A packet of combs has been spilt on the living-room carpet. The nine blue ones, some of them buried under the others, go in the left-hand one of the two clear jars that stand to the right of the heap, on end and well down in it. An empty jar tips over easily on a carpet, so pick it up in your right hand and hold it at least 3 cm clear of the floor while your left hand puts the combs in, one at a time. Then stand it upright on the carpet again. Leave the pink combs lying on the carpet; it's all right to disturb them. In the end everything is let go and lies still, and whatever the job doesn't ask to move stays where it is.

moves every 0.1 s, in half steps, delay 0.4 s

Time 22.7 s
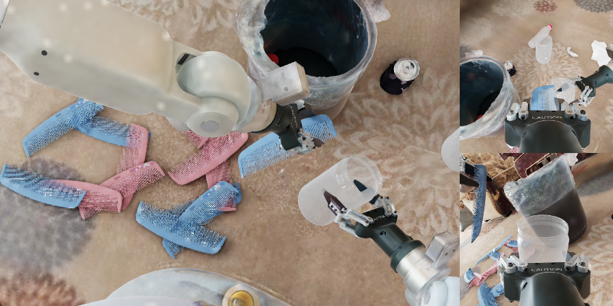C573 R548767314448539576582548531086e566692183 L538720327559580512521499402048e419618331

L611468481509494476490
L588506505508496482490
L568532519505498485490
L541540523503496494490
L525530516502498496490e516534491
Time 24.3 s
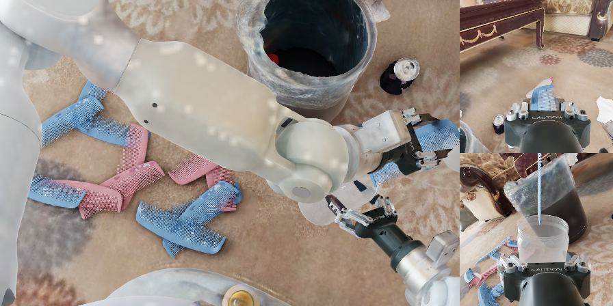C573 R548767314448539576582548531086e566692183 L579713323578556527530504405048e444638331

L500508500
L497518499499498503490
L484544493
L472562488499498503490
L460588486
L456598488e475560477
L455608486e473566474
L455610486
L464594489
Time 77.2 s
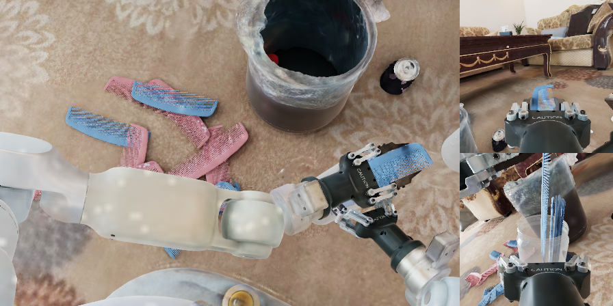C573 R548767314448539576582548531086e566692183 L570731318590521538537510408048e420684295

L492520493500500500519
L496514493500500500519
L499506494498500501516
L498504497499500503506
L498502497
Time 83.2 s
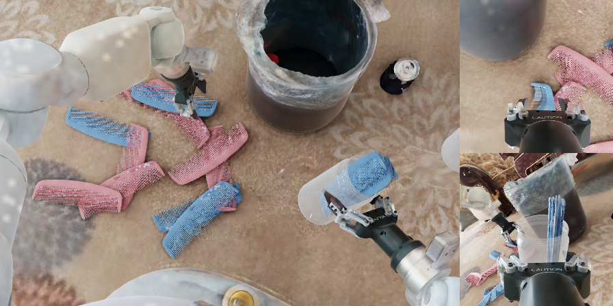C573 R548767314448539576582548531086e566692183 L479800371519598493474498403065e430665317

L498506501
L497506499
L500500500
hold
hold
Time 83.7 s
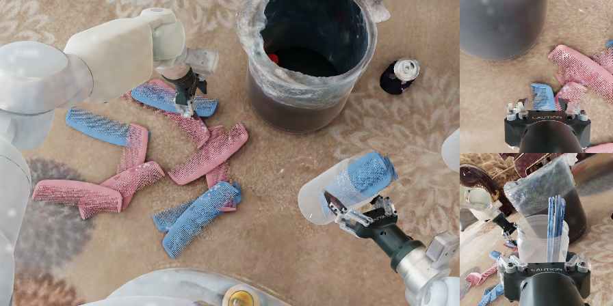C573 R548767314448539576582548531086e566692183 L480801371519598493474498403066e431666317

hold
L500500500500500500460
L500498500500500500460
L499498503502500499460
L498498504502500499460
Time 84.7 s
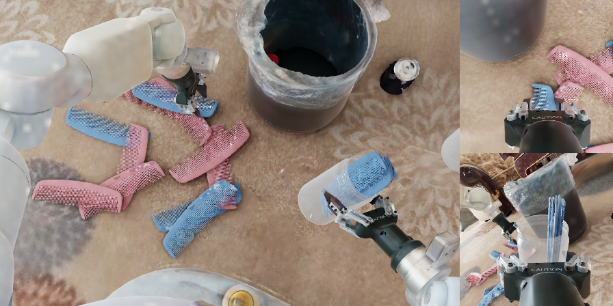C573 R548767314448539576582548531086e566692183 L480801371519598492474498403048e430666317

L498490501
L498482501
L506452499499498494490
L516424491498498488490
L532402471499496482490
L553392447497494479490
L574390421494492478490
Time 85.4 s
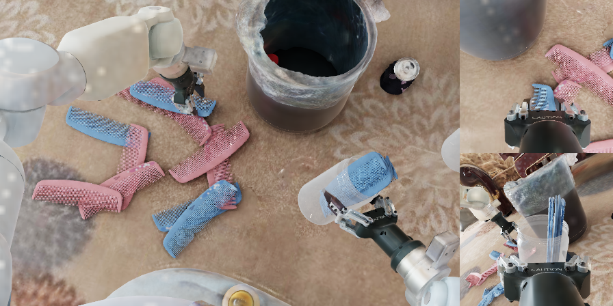C573 R548767314448539576582548531086e566692183 L479798370519598492474497403048e426664317

L580390415497490479490
L585390410496492477490e429486469
L582394410496492477490e440494467
L585394419497490474490
L585394419497492474490
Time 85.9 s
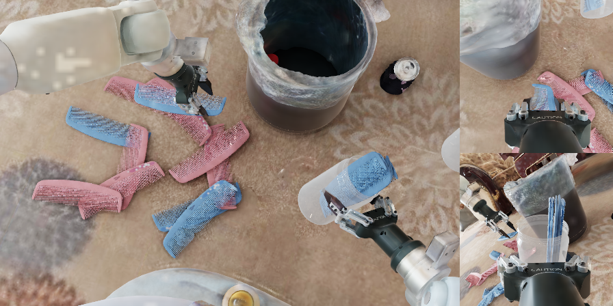C573 R548767314448539576582548531086e566692183 L487775360533594493483498402048e404653316

L587398427499492473490
L591398430499492473490
L594400435499490470490
L600402441501488469490
L604406445500484468490
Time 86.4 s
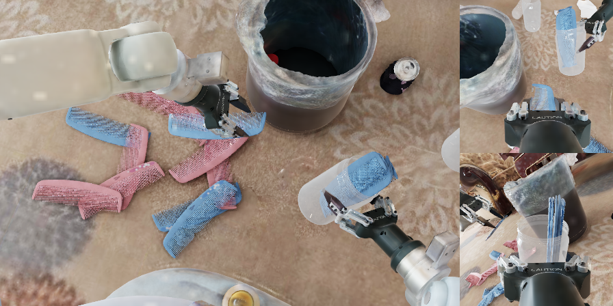C573 R548767314448539576582548531086e566692183 L509747339555583495493499400048e391652309

L612408446500484468490
L615412451503480468490
L618412456504476468490
L620418457506474467490e574576485
L622422463509472467490e595580480
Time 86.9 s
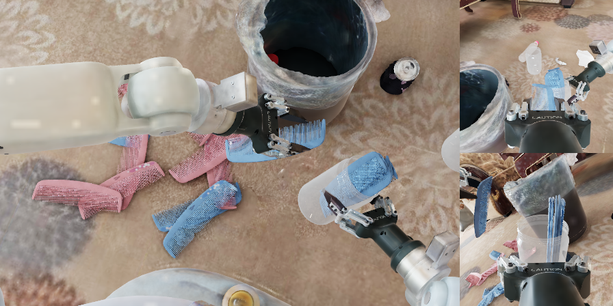C573 R548767314448539576582548531086e566692183 L531726327573568504506500400048e391657305

L613450468507478473490
L603476478508482477490
L577518507507486484490
L562544511503494489490
L534548520501498495490
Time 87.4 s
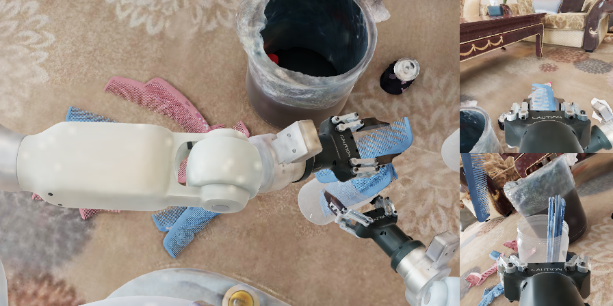C573 R548767314448539576582548531086e566692183 L561706318586544527530502404048e407675300

L523534512
L509518508
L505504501
hold
hold
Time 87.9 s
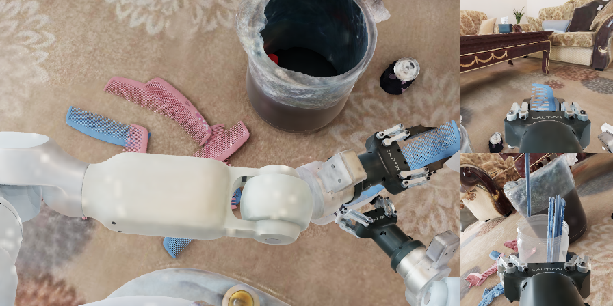C573 R548767314448539576582548531086e566692183 L577710319588532536537502407048e423685296

L499506498502498496490
L495514499504498495490
L480544493502498499490
L470558496503498501490
L458580492
L454590492
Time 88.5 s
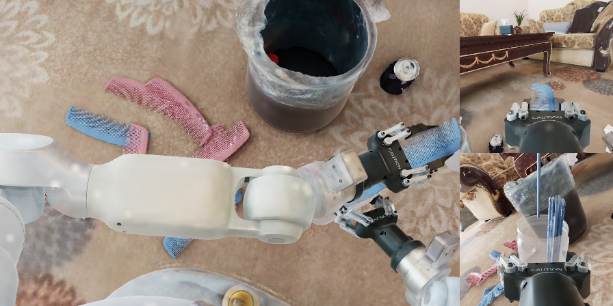C573 R548767314448539576582548531086e566692183 L578712319588529537538503407048e423685295

L449598492e469512465
L449598492e471512461
L455586494
L461572497
L475550496
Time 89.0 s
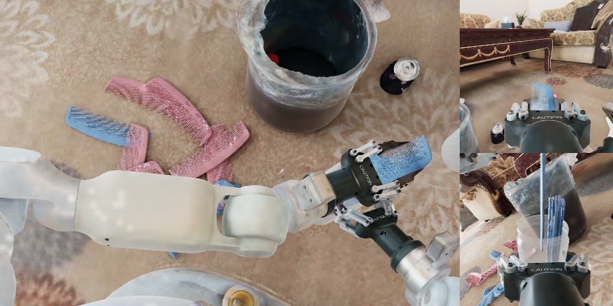C573 R548767314448539576582548531086e566692183 L570727318588528538538504408048e418686291

L482536497
L490518499500498500519
L495512499500500500519
L497506499498500501516
L499502498498500501506
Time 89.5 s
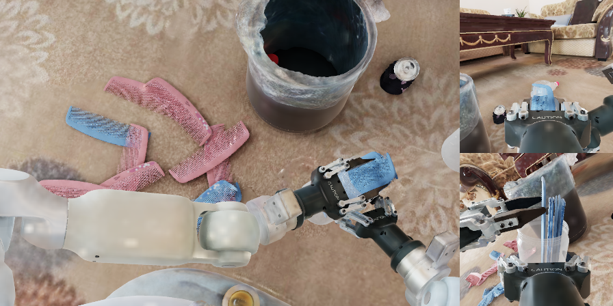C573 R548767314448539576582548531086e566692183 L561744316588529538539504408048e413688285

hold
hold
hold
hold
L495496499
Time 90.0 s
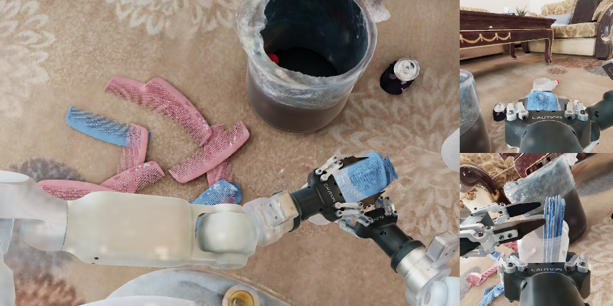C573 R548767314448539576582548531086e566692183 L560746316588529538539504408065e413688284

L491490496
L473474490500502500500
L461460483501504502500
L449464479498518508500
L446470473494530513500
L439492486496542521500
L443510484493554525500
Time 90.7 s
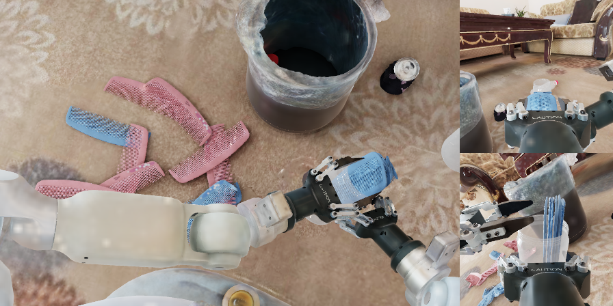C573 R548767314448539576582548531086e566692183 L556743315588530537538504408065e409685286

L439522491496556525500
L436528497500554528500e491448544
L435536495505554529500e505462541
L439532502509554527500
L438536501510554526500
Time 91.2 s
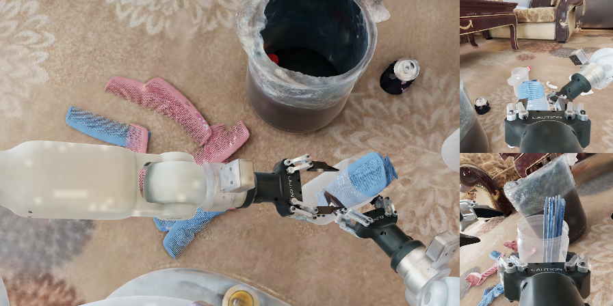C573 R548767314448539576582548531086e566692183 L542741308589546502501501400065e395670297

L438538496513556527500
L439538493516556523500
L442538496519556521500
L439544493521556520500
L442544492523556517500e540498521
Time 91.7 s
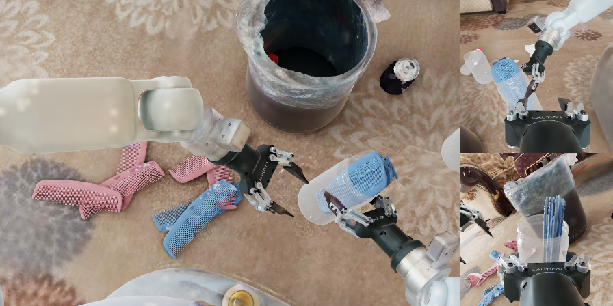C573 R548767314448539576582548531086e566692183 L526749306564568464451500413065e398659309

L439546491525556516500e534502515
L439546486524556514500
L441548485524558509500
L440550484525558507500
L438550485528558505500
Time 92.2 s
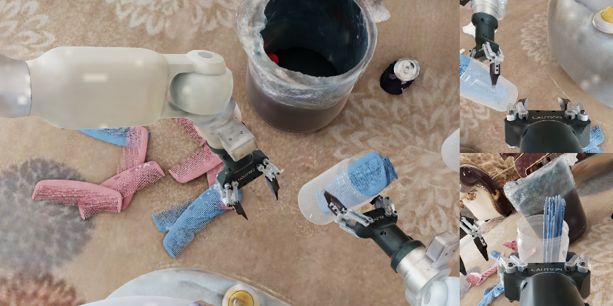C573 R548767314448539576582548531086e566692183 L511760304527585455414501450065e409656317

L439550482527558503500
L441552478527558499500
L441554478525558495500e486512487
L437556474523558492500e473514481
L437558474522556490500
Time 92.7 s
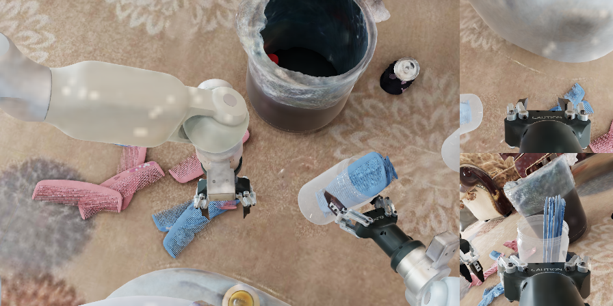C573 R548767314448539576582548531086e566692183 L496773301500596471400500500065e414655319

L437558474520552491500
L440558476518550492500
L449552479513534495500
L458548483508520498500
L474534494503508498500
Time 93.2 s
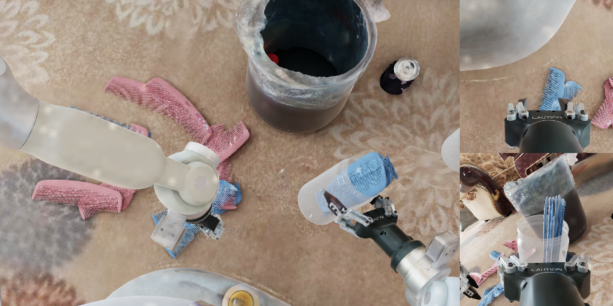C573 R548767314448539576582548531086e566692183 L480788297500600500416500554065e410657317

L482524497e494512490
L493512499
L497504499
hold
hold
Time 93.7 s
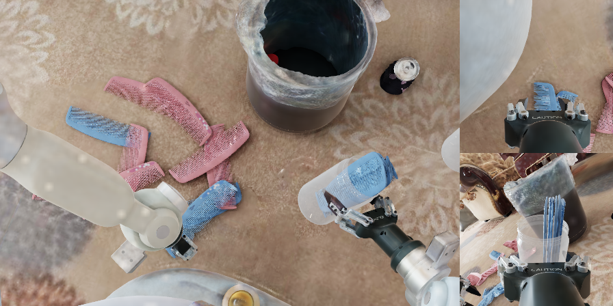C573 R548767314448539576582548531086e566692183 L472798293504600507427498568065e407659314

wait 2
L496504498498502501491
L493506495498502501491
L492508493500500500494
L490508490
L491510492
L495512499
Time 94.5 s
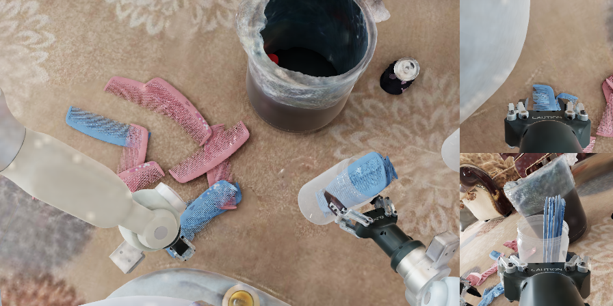C573 R548767314448539576582548531086e566692183 L471799293504600506427498569061e406660313

L497512499
L499510498
L498508497
L498506497
L499506498
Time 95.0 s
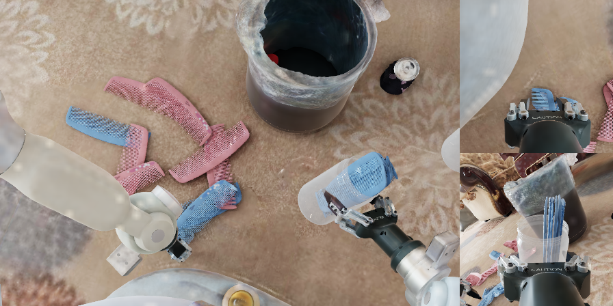C573 R548767314448539576582548531086e566692183 L470801292504600506427498568058e406661313

L499508498
L499508498
L498508497
L500500500
hold
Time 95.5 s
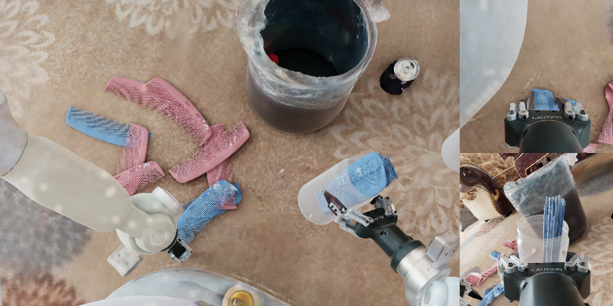C573 R548767314448539576582548531086e566692183 L470802292504600506427498568058e407661313

L500498500
hold
L499498498500500500460
L497498499500500500460
L497498499500500500460
L498500501500500500460
L500500500500500500460
L500500500500500500460
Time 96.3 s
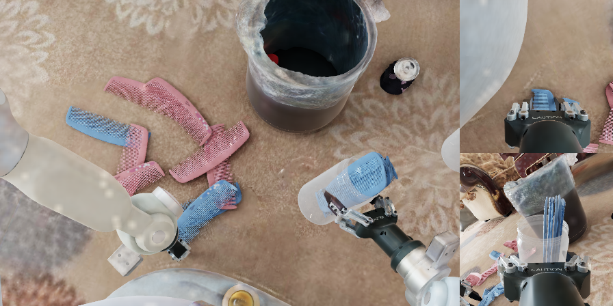C573 R548767314448539576582548531086e566692183 L470802292504600506427499569047e407662313

L500490500
L500482500
L505452501494496506490
L512426500490490510490
L548402512488474507490
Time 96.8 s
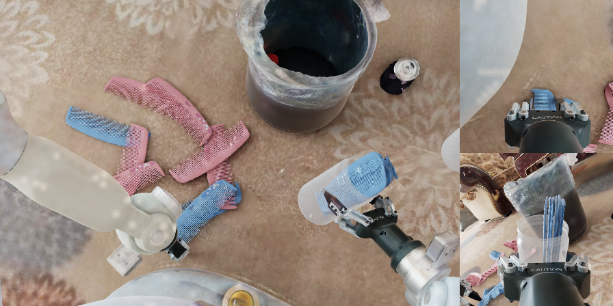C573 R548767314448539576582548531086e566692183 L470802292504600506427499569047e407661313

L566392511482462508490
L585392520482450508490
L594396524483442507490e518500508
L596400523483442503490e516504504
L595404522482440501490
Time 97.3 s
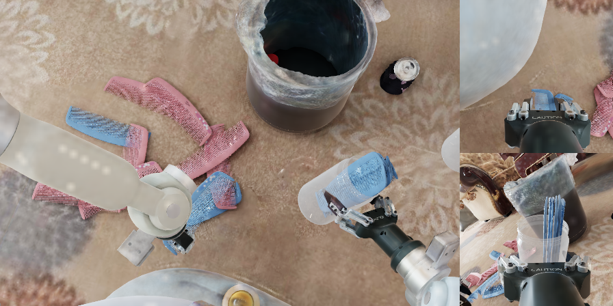C573 R548767314448539576582548531086e566692183 L473786293495600497418498557047e405655316

L592406524480440502490
L591408526481440499490
L590412529482438497490
L588414526481438495490
L590416525481440490490
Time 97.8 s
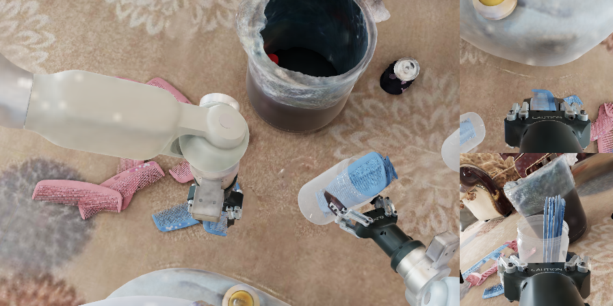C573 R548767314448539576582548531086e566692183 L497758298498596473400498503047e410654319

L590420525481440488490
L586424522481438488490
L585426520483440487490e489514488
L586428518486442483490
L586430518487440482490
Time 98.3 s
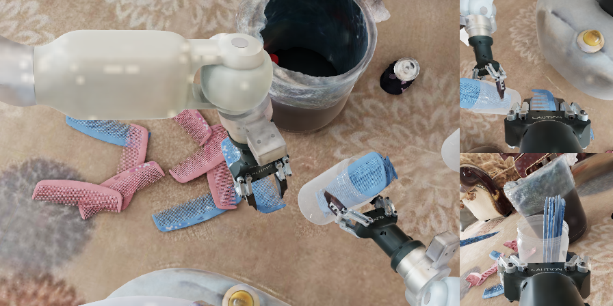C573 R548767314448539576582548531086e566692183 L517738304519590462411499454047e411654320

L585434516489440481490
L588434512490442478490
L581440516495442480490
L580444523501438481490e524462530
L585444516502436480490e546520508
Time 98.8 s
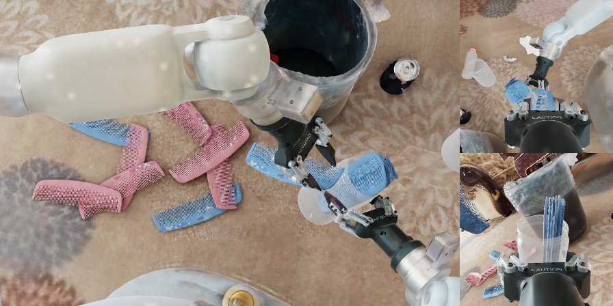C573 R548767314448539576582548531086e566692183 L538720310552580470451499413047e409658316

L594440511505434476490
L592458508504444475490e583582476
L587476508501454477490e589566479
L568516514501474486490
L558544520503490489490
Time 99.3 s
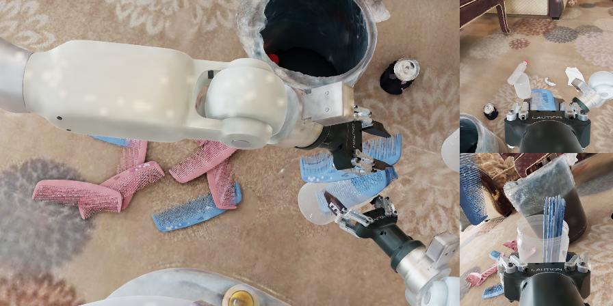C573 R548767314448539576582548531086e566692183 L558706316574568504503503400047e414654320

L535548521501496495490e527496507
L521536513501498497490e520486514
L510512510
L504506502
hold
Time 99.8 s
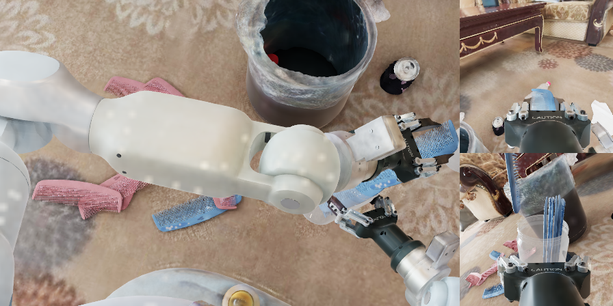C573 R548767314448539576582548531086e566692183 L577706318580554527530502405047e431667316

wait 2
L499508498
L496518500501498497490
L482544497
L468564493
L456582491
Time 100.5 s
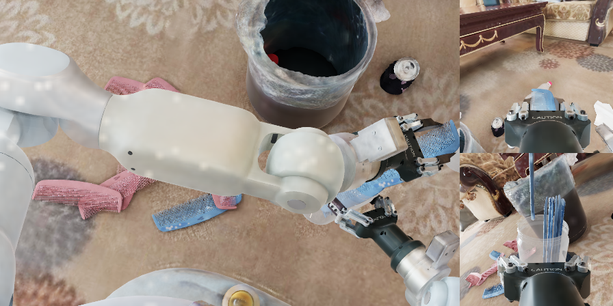C573 R548767314448539576582548531086e566692183 L578709320580553528531503405047e432666317

L450590489
L446600490
L446602490
L453588490
L458576492
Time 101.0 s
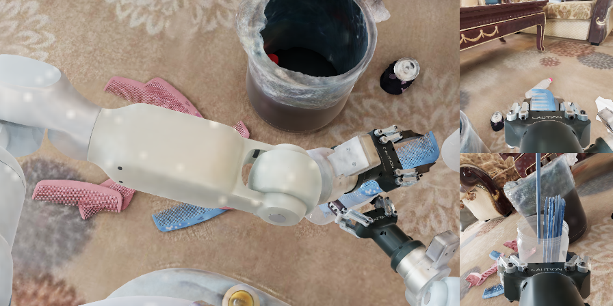C573 R548767314448539576582548531086e566692183 L573721319581551528531503405047e427668314

L474550494e484518477
L480538498e488516479
L489518501500498500520
L493508504501498502520
L497504502500498500518
